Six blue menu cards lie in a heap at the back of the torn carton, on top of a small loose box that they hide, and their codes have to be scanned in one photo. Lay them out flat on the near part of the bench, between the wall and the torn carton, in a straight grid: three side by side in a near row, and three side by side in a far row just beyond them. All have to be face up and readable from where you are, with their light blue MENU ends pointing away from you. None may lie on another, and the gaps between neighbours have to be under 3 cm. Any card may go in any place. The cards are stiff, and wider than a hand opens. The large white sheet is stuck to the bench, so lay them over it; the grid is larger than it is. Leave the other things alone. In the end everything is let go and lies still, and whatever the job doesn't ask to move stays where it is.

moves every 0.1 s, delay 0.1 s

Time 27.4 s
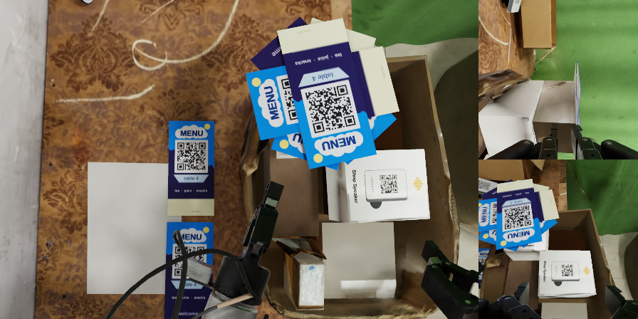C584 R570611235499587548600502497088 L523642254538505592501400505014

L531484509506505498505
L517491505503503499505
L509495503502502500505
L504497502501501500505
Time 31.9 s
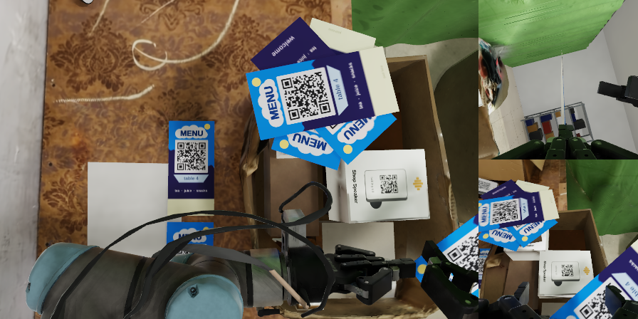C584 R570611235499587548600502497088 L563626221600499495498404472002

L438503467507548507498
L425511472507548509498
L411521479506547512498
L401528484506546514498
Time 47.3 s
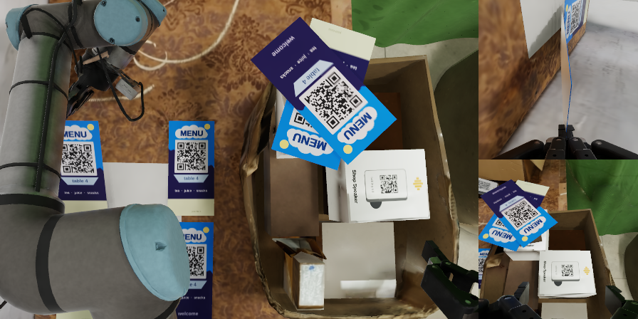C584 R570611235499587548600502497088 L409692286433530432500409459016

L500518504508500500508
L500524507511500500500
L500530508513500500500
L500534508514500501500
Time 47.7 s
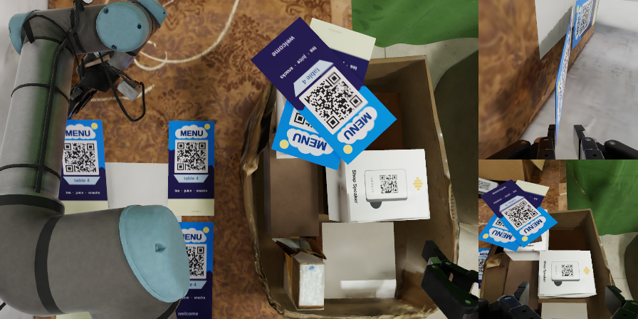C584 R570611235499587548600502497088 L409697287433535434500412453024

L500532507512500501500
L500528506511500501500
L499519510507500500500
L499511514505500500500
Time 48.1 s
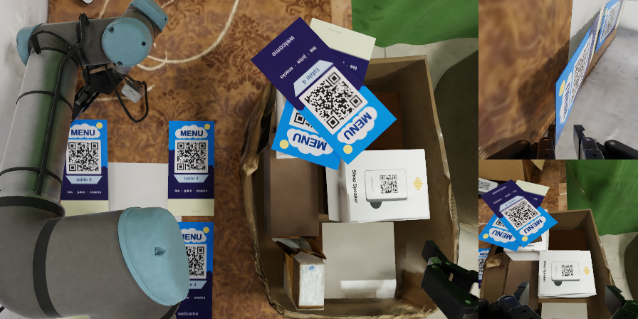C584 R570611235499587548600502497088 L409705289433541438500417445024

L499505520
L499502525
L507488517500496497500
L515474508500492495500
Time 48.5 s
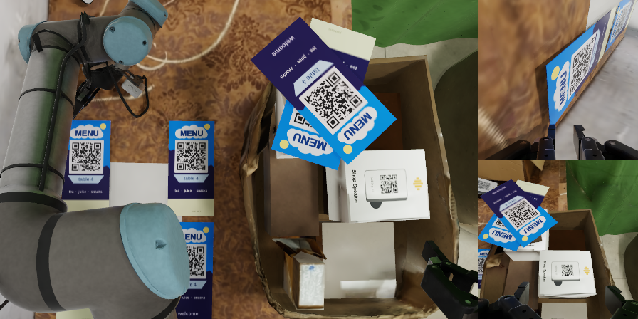C584 R570611235499587548600502497088 L409706294433542439500418443024

L532463495501483491500
L547457486502476488500
L563455483504468486500
L574454484506463484500
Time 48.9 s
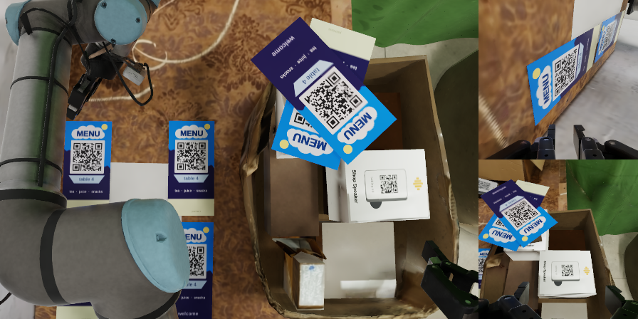C584 R570611235499587548600502497088 L417698292447547430502418443024

L583456490507459484500
L589459497508458485500
L592462506508457485500
L595466514507456485500
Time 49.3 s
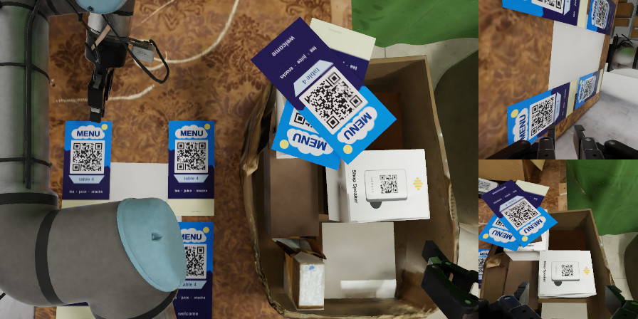C584 R570611235499587548600502497088 L437688289479557420512421440024

L596469523506456485495
L597470530506456484495
L597469538504456483495
L596468543503457482490
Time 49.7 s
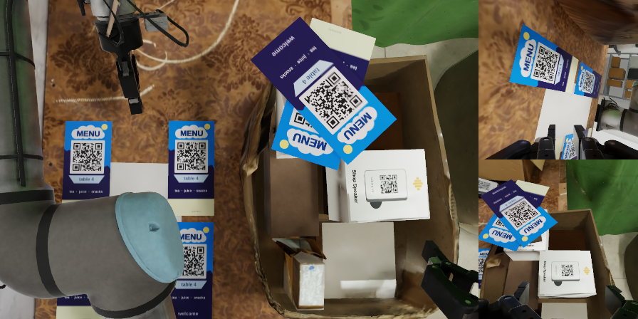C584 R570611235499587548600502497088 L460681294517561423523421443019

L594465546500458480500
L592462548497459479500
L588457547494460477500
L585452546492461475505
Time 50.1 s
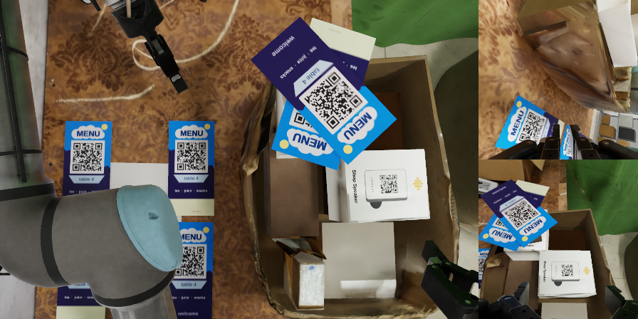C584 R570611235499587548600502497088 L483673303552555434528416453014

L578447542489463473505
L573443539486465472505
L565440536484466473505
L558438533482467473500
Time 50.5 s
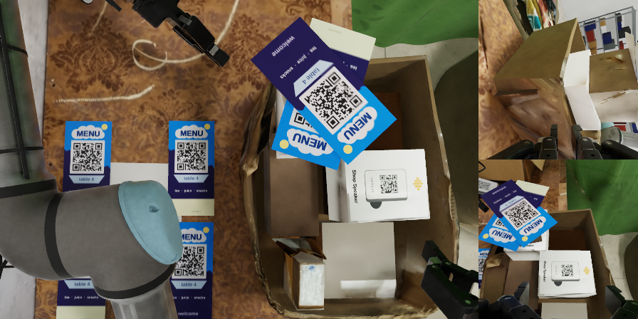C584 R570611235499587548600502497088 L503660312580533450520407470019

L549441530482469476500
L542444526481470479500
L536452521482474483500
L533458517483476487500
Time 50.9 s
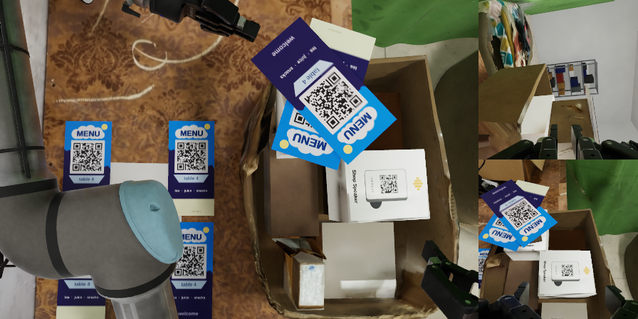C584 R570611235499587548600502497088 L515646319595509469506401489019

L524471512488483491500
L516482507492489495500
L509490504496494497500
L505494501498497499500
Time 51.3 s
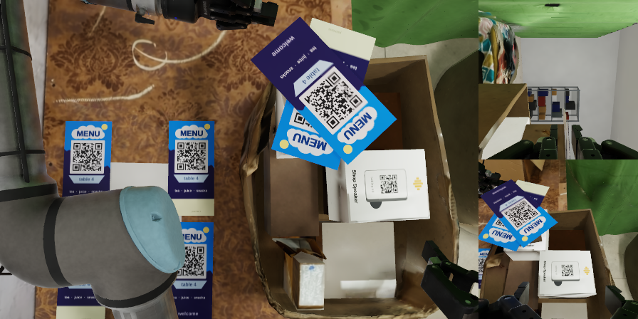C584 R570611235499587548600502497088 L520640321598500482500400500019

L503496500
L502497500
L501497499
L501498499
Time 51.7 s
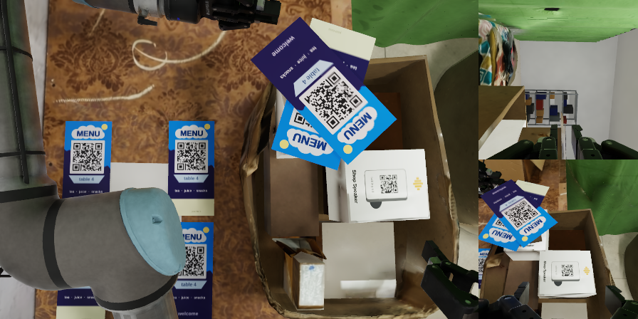C584 R570611235499587548600502497088 L521639322599500483500400501019

hold
hold
hold
hold
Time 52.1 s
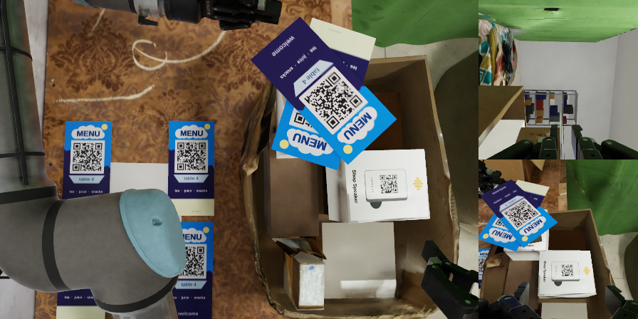C584 R570611235499587548600502497088 L521639321599500483500400501019

hold
L506500499
L513499498
L521499497
L528499496
L527499497
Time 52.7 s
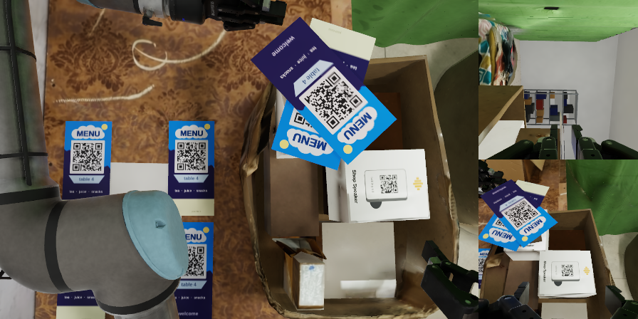C584 R570611235499587548600502497088 L524639321599500483500400501019

L525499497
L520499498500500500493
L515500498500500500493
L510500499500500500493
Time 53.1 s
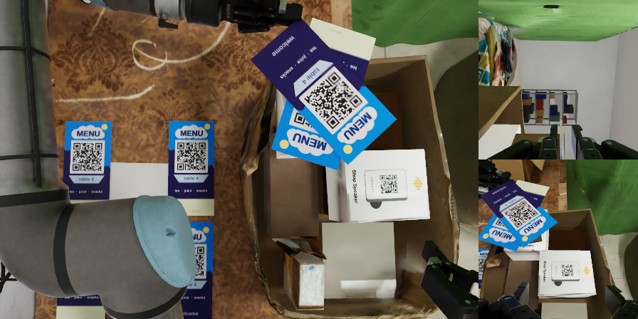C584 R570611235499587548600502497088 L530638320599500483500400501019

L506500499
L503500500500500500487
L502500500500500500488
L501500500500500500488
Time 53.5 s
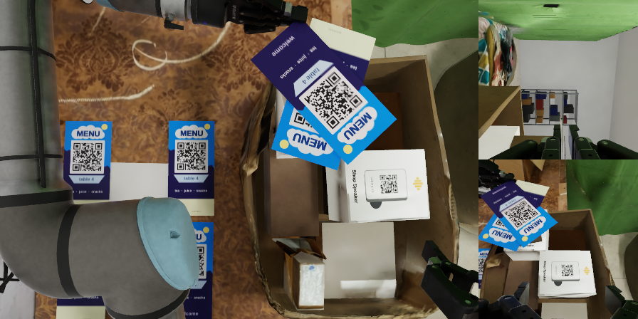C584 R570611235499587548600502497088 L531638319599500483500400501012

hold
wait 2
L500496501
L500492500
L500483500
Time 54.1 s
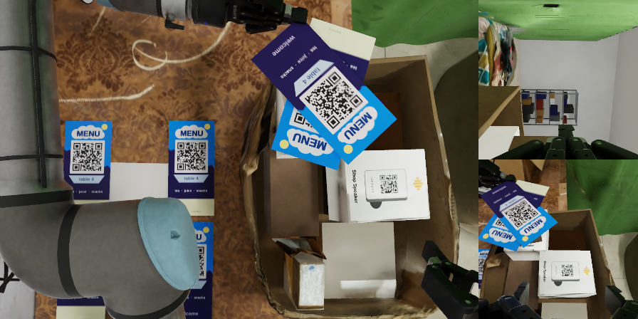C584 R570611235499587548600502497088 L532638319599500483500400500002

L500477500
L502470511499493500498
L504466521499487500498
L503465536498477500498
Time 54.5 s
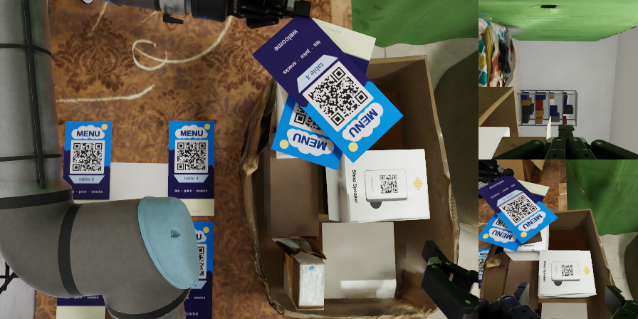C584 R570611235499587548600502497088 L532632321599500486500400501002

L502463546498469500498
L495469552497462500498
L489474554496457500498
L478483550495454501498
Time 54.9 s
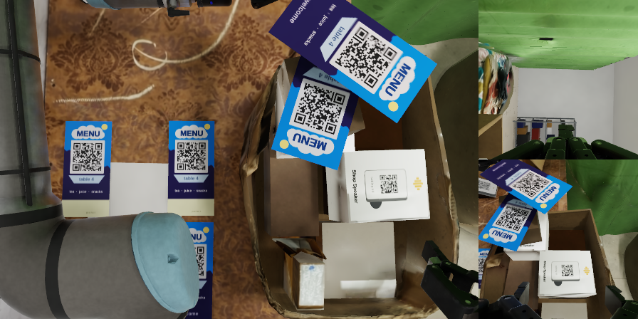C584 R570611235499587548600502497088 L533623332599500512500400503002

L469490544495452502498
L457500533495452503498
L448507524494451503498
L438517509494451504498
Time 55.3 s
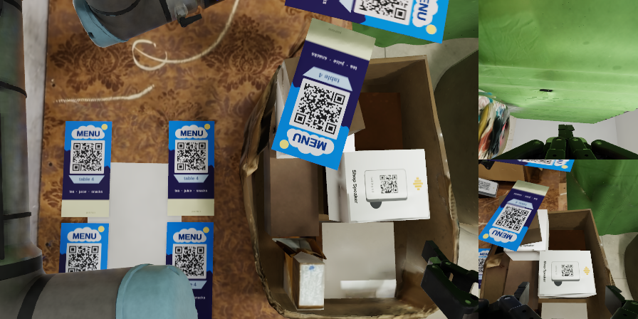C584 R570611235499587548600502497088 L526621343586503550499400507002

L431525498493451504498
L423534481493452505498
L418541469492452506498
L416546455492455507498
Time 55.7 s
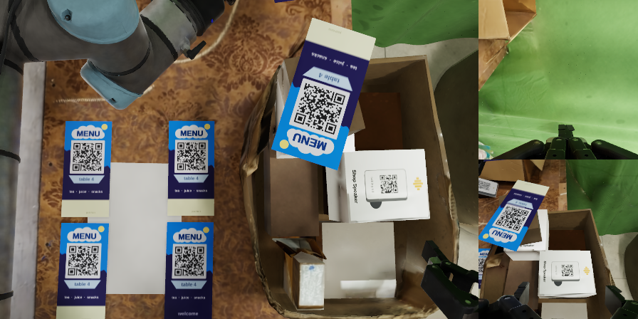C584 R570611235499587548600502497088 L509627343559509580499401512002

L416550445492456507498
L418552435492459507498
L421553429492462507498
L425553423492465507498
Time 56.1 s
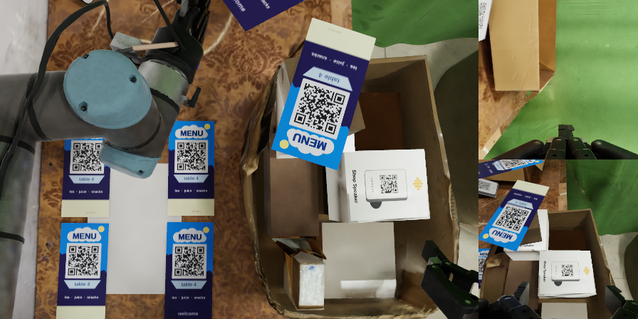C584 R570611235499587548600502497088 L489639331526518595500402518002

L429553420493467507498
L433552416493469507498
L437552414493470507498
L440551411493472507498
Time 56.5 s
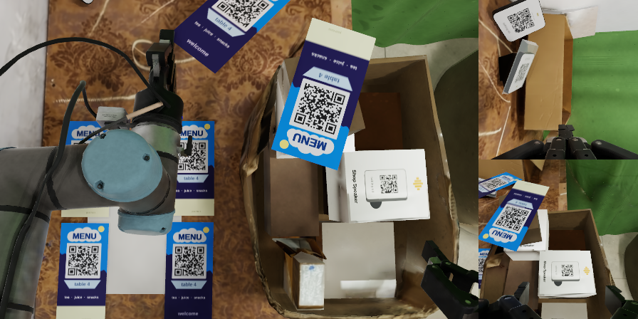C584 R570611235499587548600502497088 L471651313498524597500403524002

L443551409493473507498
L446550407493474508498
L448549405492475508498
L451548403492476508498
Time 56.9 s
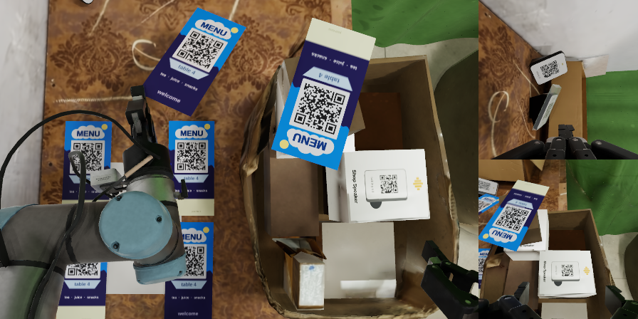C584 R570611235499587548600502497088 L457663292475528592500404529002

L454547402492477508498
L457547402493478508498
L459546402493479508498
L464545407493481507498
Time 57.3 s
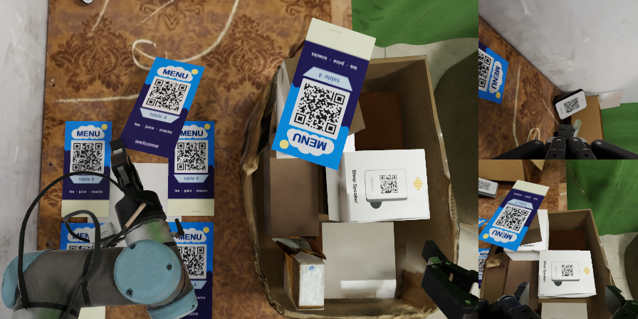C584 R570611235499587548600502497088 L445674269456531584500406535002

L468543412494482507498
L474542424495486506498
L479542435496488505498
L486532455497492503498
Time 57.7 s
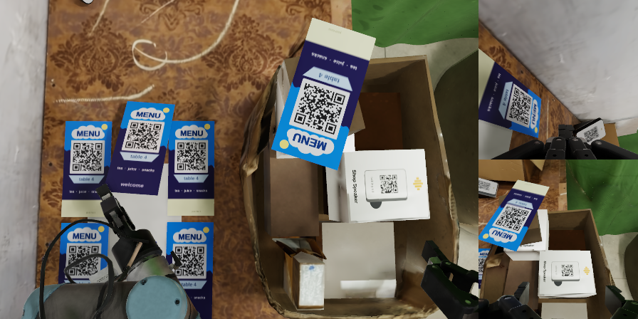C584 R570611235499587548600502497088 L436685249443532575500408539002

L492523471498495502498
L496514484498497501498
L498508491
L499504495
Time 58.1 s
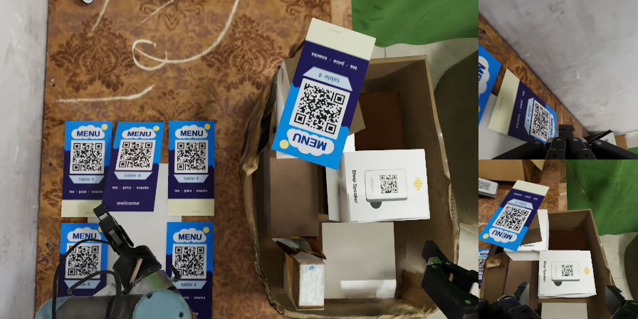C584 R570611235499587548600502497088 L434690242439532572500409540002

L499503497
L500502499
hold
hold
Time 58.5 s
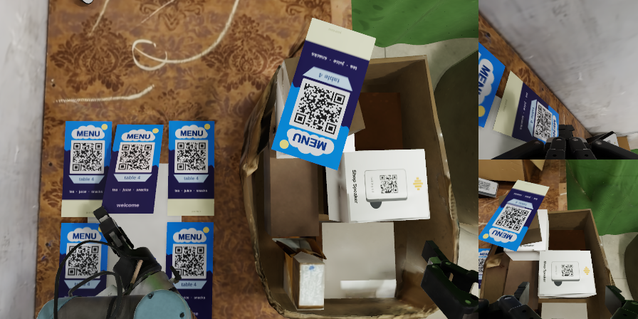C584 R570611235499587548600502497088 L434690242439533572500409541002

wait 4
L499501504
L497503506
L497507506
L497510505
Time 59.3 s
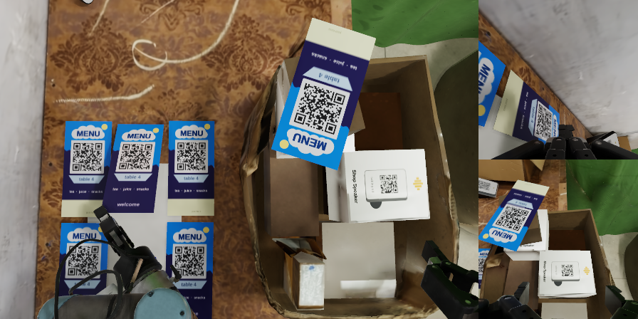C584 R570611235499587548600502497088 L434691243439533572500409541002

L498509503
L499507501
L500505500500500500523
L500504499500500500522
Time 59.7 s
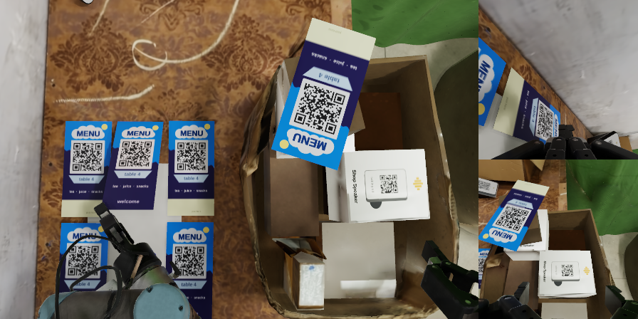C584 R570611235499587548600502497088 L434693244439532572500409541002

L500506498497500500523
L500508497495500500522
L500516495492500500508
L500524493489500500500
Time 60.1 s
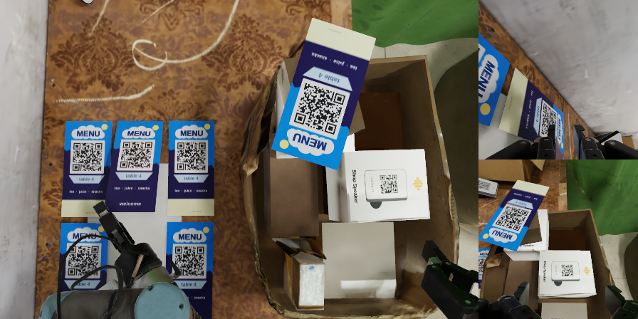C584 R570611235499587548600502497088 L434695243439534571500410543024

L500530493488500500500
L500535492487500500500
L500532494488500500500
L500528495490500499500
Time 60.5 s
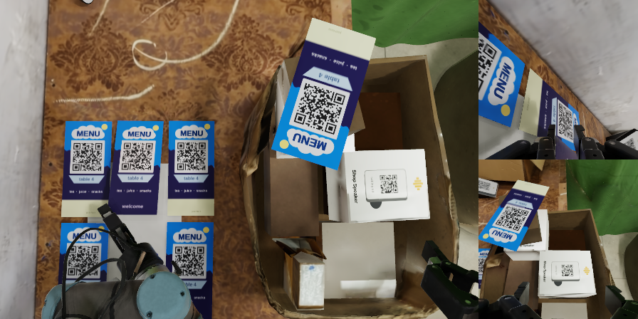C584 R570611235499587548600502497088 L433703241439541567500415552024

L500519491493500500500
L501511487495500500500
L501505482
L501501477
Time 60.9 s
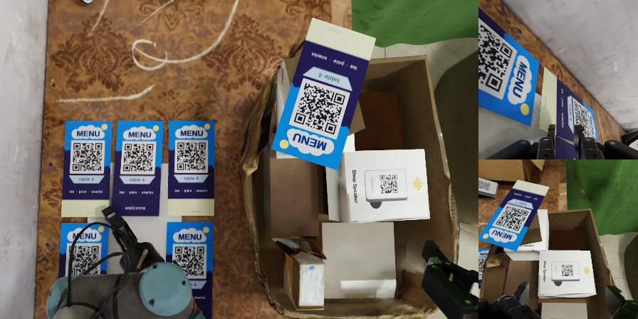C584 R570611235499587548600502497088 L434707239439545565500418557024

L508487486501503499500
L515473497503506497500
L531461512507513495500
L545452522509519493500
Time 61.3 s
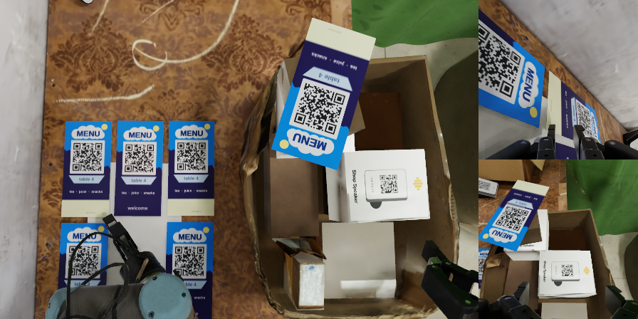C584 R570611235499587548600502497088 L436704236441545567500417556024

L560446529512526491500
L572443531513532490500
L581441529515536489500
L587440527515539489500
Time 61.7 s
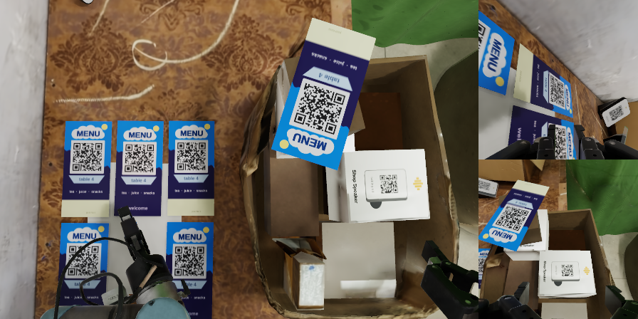C584 R570611235499587548600502497088 L451692243462542582505412548024

L588438525516540489500
L589437523516541489500
L587435525516541489495
L585432526516541488495
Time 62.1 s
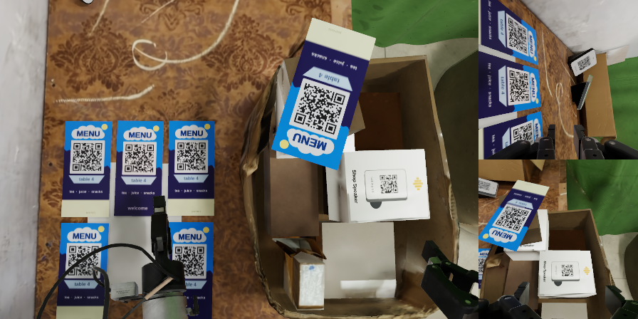C584 R570611235499587548600502497088 L472678248496533594509406533024

L582429529516540488495
L579427530516539488490
L578426528515538488500
L577427526515538489500
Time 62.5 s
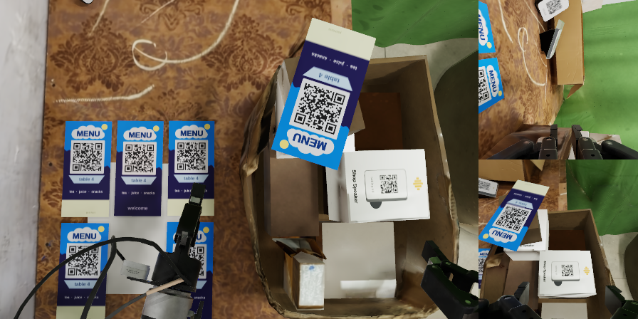C584 R570611235499587548600502497088 L492661255530519593508402518019

L574432521513536490500
L571438517512534492505
L566449513510530493505
L562459511509527495505
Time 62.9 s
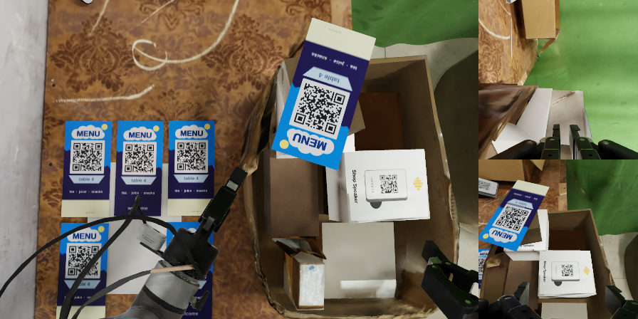C584 R570611235499587548600502497088 L510646260558506581503400506014

L545472507506519496505
L530482504504512498500
L517489502502507499500
L509493501501503499500
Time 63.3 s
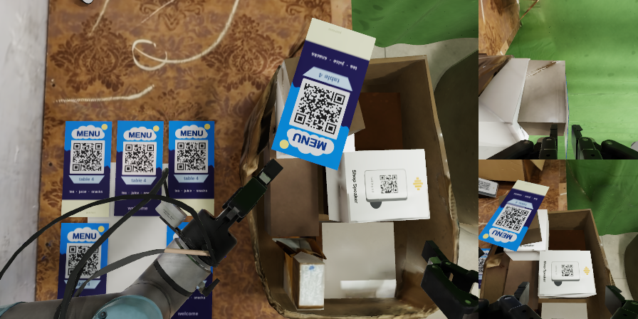C584 R570611235499587548600502497088 L520640261569501572500400501019

L504495500
L502496500
L501497500
L500498500
